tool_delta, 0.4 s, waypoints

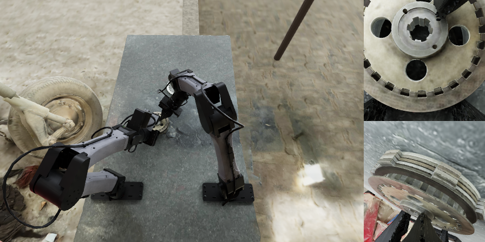R -96 799 440, -59 74 -33, 78 40 -48, 0. L -142 827 378, 19 88 44, 91 1 -41, 59. Camera 842, 0 88 47, 100 0 0

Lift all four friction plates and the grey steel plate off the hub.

R501500497499502500500 L514500479501503499486
